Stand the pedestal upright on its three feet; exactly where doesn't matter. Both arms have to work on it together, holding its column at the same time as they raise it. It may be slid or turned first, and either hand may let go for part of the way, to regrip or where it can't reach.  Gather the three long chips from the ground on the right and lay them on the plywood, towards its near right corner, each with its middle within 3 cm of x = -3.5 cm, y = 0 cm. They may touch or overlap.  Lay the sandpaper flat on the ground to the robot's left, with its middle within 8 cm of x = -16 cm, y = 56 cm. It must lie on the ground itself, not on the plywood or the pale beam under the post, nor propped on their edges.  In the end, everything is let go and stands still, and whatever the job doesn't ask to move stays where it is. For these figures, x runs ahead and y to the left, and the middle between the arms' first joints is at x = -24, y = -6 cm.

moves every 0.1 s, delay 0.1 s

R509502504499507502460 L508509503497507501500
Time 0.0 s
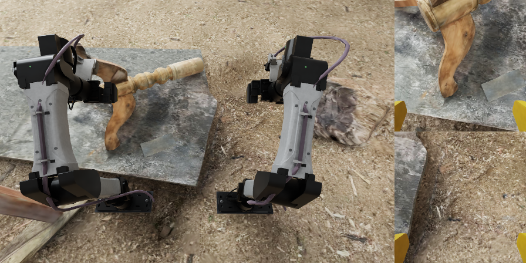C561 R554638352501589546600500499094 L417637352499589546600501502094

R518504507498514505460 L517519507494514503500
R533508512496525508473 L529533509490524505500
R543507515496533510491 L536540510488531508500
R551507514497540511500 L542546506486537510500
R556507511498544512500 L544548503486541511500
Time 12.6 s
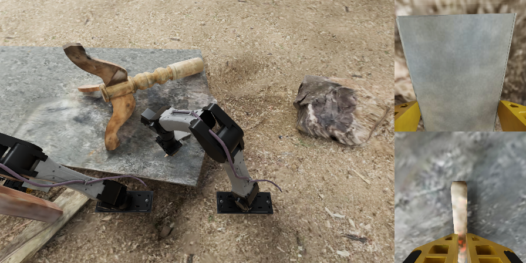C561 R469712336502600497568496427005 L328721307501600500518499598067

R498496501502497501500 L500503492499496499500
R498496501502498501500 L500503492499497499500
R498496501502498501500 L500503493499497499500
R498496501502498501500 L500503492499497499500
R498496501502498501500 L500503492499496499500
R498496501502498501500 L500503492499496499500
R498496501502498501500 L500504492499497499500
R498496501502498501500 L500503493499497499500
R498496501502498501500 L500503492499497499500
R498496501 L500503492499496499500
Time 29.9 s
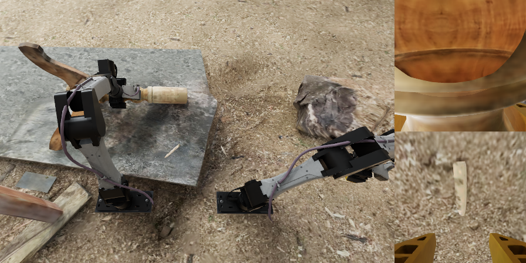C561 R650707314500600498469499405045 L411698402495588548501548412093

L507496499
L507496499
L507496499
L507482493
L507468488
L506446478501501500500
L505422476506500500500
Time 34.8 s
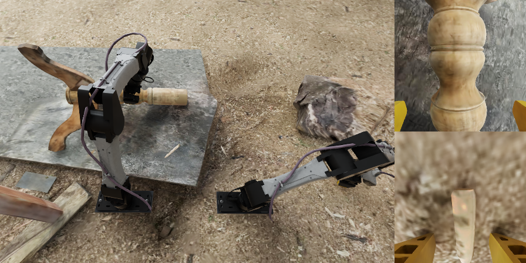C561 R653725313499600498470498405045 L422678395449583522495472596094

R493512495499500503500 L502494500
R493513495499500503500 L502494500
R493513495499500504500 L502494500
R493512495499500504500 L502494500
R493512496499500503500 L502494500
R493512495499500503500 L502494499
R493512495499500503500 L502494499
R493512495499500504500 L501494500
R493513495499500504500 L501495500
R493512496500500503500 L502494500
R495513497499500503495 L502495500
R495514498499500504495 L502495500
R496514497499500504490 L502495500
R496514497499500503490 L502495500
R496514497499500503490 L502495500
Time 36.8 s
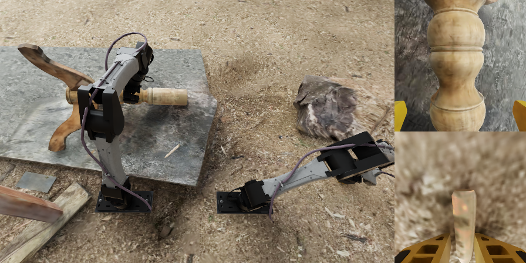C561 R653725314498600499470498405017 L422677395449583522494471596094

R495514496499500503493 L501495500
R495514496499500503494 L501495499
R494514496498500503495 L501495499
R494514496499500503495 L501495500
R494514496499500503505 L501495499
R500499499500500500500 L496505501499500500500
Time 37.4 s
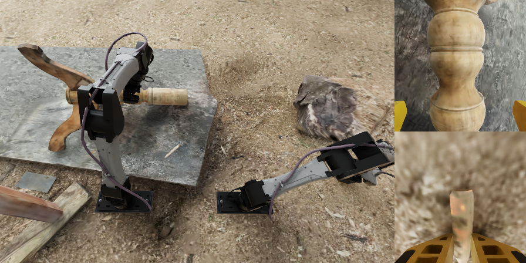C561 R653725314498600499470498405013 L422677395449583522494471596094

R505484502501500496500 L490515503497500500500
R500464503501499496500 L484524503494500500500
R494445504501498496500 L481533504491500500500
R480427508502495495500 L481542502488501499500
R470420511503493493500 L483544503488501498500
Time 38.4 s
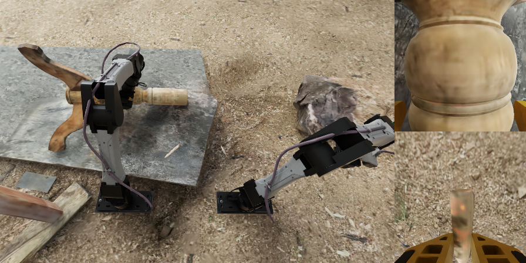C561 R629693320503600501484502401013 L410694397448585509492485598094

R419489522501486501500 L500516501496502497500
R417494521500487501500 L501512501498501498500
R417497520500488501500 L501511501498501498500
R417498517500489501500 L501511501498501498500
R418499514499491502500 L501511500498501498500
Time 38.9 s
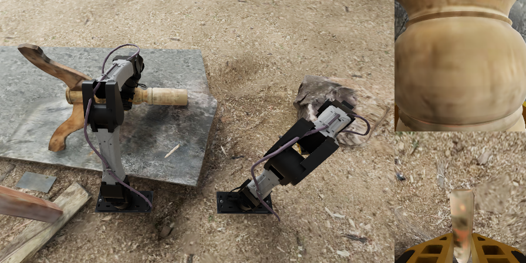C561 R595688331502600503509503400013 L410696397448585507492487599094

R417500510499491502500 L501511500498501498500
R418501508499492501500 L501511500497501498500
R417502504498493501500 L501511500497501498500
R418502501498494501500 L501511500497501498500
R419503497498495501500 L501512499497501498500
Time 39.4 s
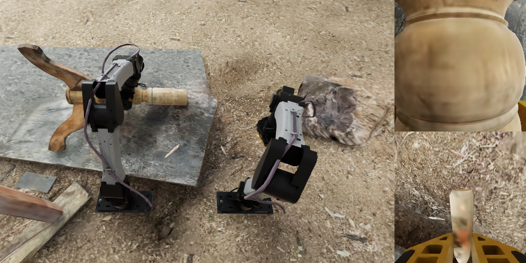C561 R559686338500600504532503405013 L410696398448585508492486599094

R420503494498495500500 L501512499497501498500
R422503491497496500500 L501512499497501498500
R423502489497496499500 L501512498497501498500
R424503491497496499500 L501512498497501498500
R423501494499496499500 L501512498497501498500
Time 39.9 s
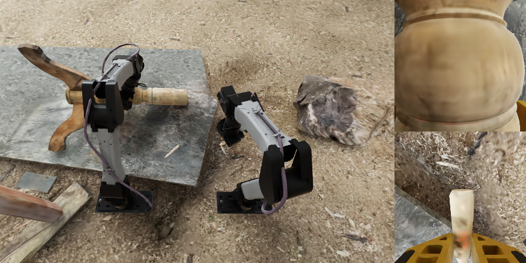C561 R523686337499600501551501414013 L410696398448585508492486599094

R423505495500496499500 L501512498497501498500
R422509495500495499500 L501512498497501498500
R427517496500495499500 L500512498497501498500
R431522497501495499500 L500510498497501499500
R444530498500495499500 L500508497
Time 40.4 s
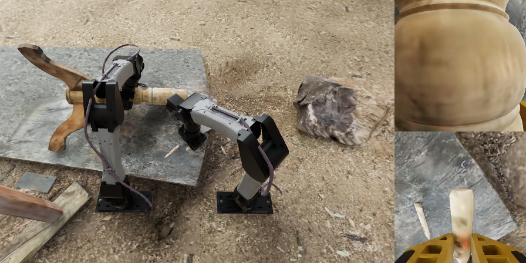C561 R490690333500600499565499424013 L410697398449586508493487599094

R454536499501496499500 L499508497
R470539499500498499500 L499508497
R481539499500498499500 L499508497
R489534499 L500508497
R496532496 L499508497
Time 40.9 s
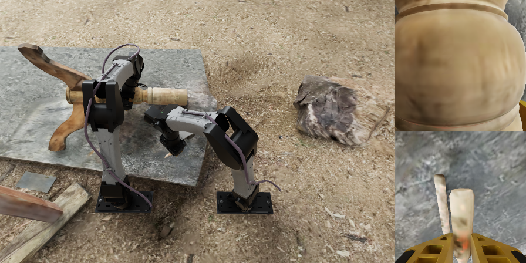C561 R473704334499600500570501428013 L410697398449586508493487599094

R503524493498500496500 L500508497
R506517492498500496500 L500508497
R506511493499500497500 L499508497
R506510493 L499508497
R506510494499500497500 L499508497
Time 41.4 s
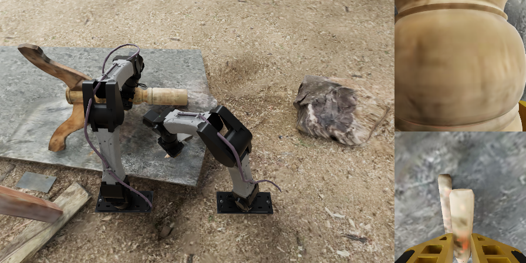C561 R471708334499600500570501429013 L410697398449586508493487599094

R506509494 L499508497
R506509495 L500508497
R506509495 L499508497
R506509495 L499508497
R506509495 L500508497
R506509494 L500508497
R505507495 L499508497
R503505497 L499508497
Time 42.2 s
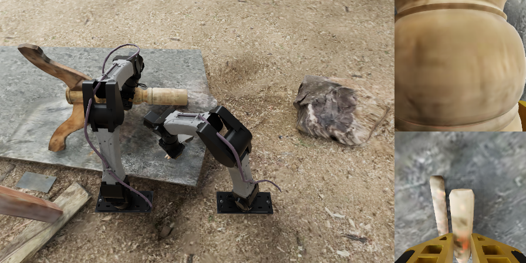C561 R472710333500600499570500429013 L410697398449586508493487599094

R502504499 L500508497
R502504499 L499508497
R502504499 L499508497
R502504499 L500508497
R502504499 L500508497
R502503499 L499508497
R502502499 L500508497
L500508497
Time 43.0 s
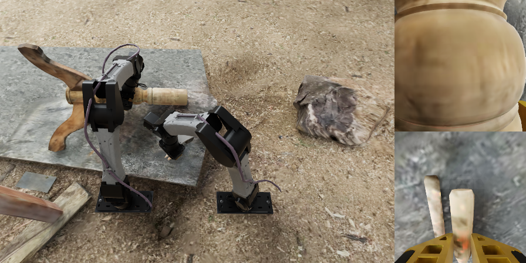C561 R473710332501600499570499429013 L410697398449586508493487599094

L500508497
L500508497
L499508497
R501501501500500500533 L499508497498499499460
R501501501500500500533 L500508497498499499460
R503486501500501500518 L500509495496500500460
R506472501500502500500 L500506498497501501460
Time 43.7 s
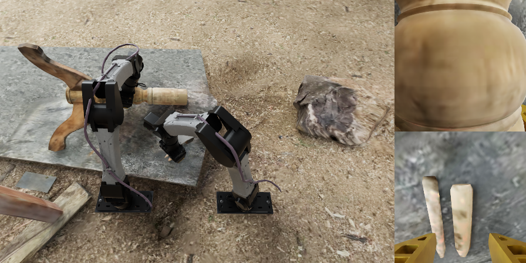C561 R473711332501600499570498429045 L410697398451587508492486599072

R515453504501506501500 L500506498497501501460
R518435511504509505500 L500506498497501501460
R533431518506514507500 L497491502498508497490
R548439521507519507500 L493475507499514494490
R564457519505522505500 L491464511499524491490
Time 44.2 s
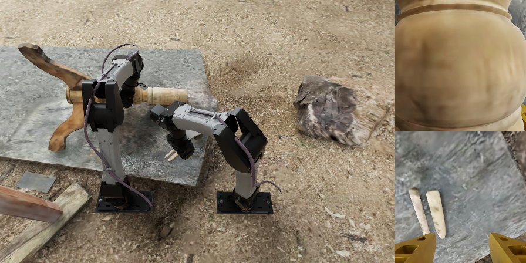C561 R484696332504600496562495422045 L410697398451587508492487599072

R575473513503522503500 L488453515499534488490
R580486509501522501500 L488448515499539491490
R580492507501520501500 L492443515500543494490
R579496506501518501500 L501444517503544498490
R579499503501517501500 L509445520506544501490
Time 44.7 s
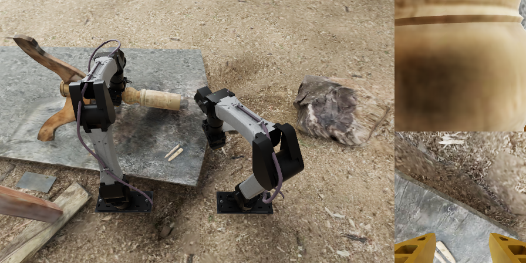C561 R519688339500600499526499404045 L402696400471595509512494599073

R578500498501517501500 L517446522509544502490
R578501494501516501500 L519447521510544503490
R576501488502516501500 L517446519511541504490
R575502483502515502500 L513445515511539505490
R573502478502515502500 L512444513511539504490
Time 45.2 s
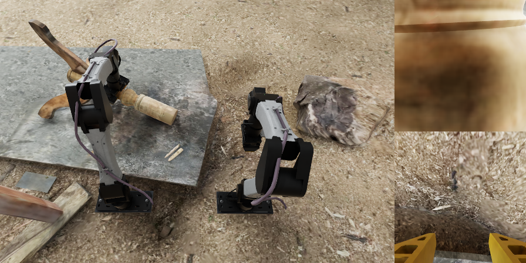C561 R550690336499600496495496400045 L404697403480597516541494591073

R571502474503515502500 L513444512511542503490
R567503468502514503500 L516444512512544503490
R565505463502514504500 L520444511512545502490
R562506459502513504500 L524444510512546502490
R561504458503513503500 L526444510512547501490
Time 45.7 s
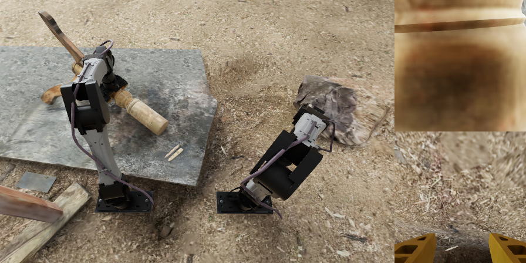C561 R581694322495600496462494408045 L401697404485597521564494577073

R561501457504513502500 L528444510513547500490
R563499456505513501500 L529444509513547499490
R563500454504513500500 L531445508513546498490
R563501452504513500500 L531445507514546498490
R560502453503513499500 L532445507514545497490
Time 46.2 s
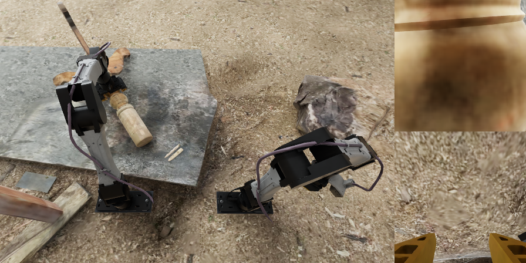C561 R605698300487599498438490422045 L400696403493597523586494551073

R557503454503513499500 L533445507514544496490
R551504459502512499500 L533445506514544495490
R547505461502512499500 L533445506515544495490
R538506467502510499500 L534446507515545494490
R533507471501509499500 L535447507515546493490
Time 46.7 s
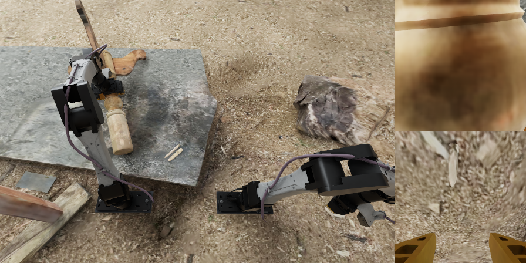C561 R626704282485599501423489437045 L399696400502598522597493523073

R524509479501507499500 L537448508516546493490
R519511484501506498500 L536450510517545492490
R513505489501504498500 L534452511517543492490
R511499493501503497500 L531452510517542492490
R511494495501502496500 L529452510518540491490
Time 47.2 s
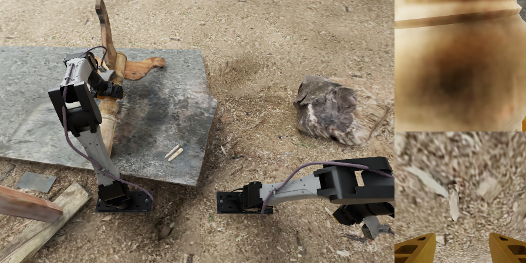C561 R631710276482598503419486443045 L401694396513598515598489486073

R511493496501502496500 L527452508518540491490
R511493496501502496500 L527453507518539491490
R511493495501502496500 L527453507518538490490
R511493496501502496500 L527452507518538490490
R511493496501502496500 L526452506518537490490
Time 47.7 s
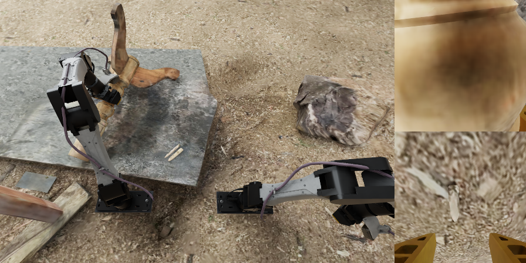C561 R631710276482598503419487443045 L401694391523597506587483454073

R510493496501502496500 L524451505519536491490
R510493496501502496500 L522451504519535490490
R510493496501502496500 L521452506520532490490
R510493496501502496500 L520452508520529490490
R510493496501502496500 L520456509521523488490
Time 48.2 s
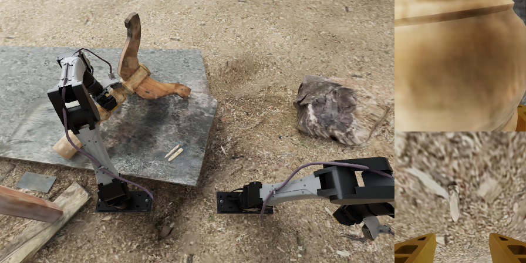C561 R631710276482598503419487443045 L401694385527596495566477428072

R509494496501502497500 L519461509522519487490
R506496499 L519470508523514484490
R503498500 L518479505524512481490
L516489503524510481490
L512499503522508483490
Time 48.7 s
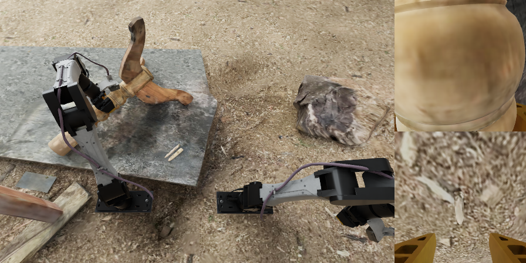C561 R633708274485599503417489445045 L401695384538593502559478423072

L508505505519503488490
L504511507515499492490
L503510506510501497490
L502509505506503500490
L501509504504504502490
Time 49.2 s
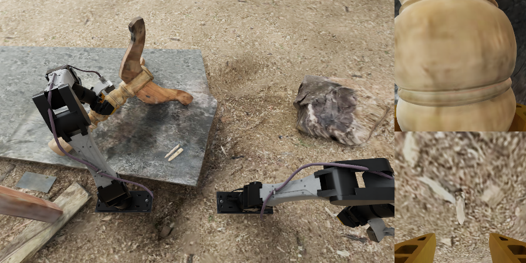C561 R634708274486599503417490445045 L402695385550584520562481424072

L501509504504504502490
L501509504504504502490
L502509504504504502490
L502509505504505502490
L502509505504505502490
L502509505504504502490
L501509505504504502490
L501509504504504502490
L502509504504505502490
L502509505504505502490
R498508501 L502509505504505502490
R496517501 L502509505504504502490
R492524501 L501509505504504502490
R485528502500501504500 L501509504504504502490
R483528503501501504500 L502509505504505502490
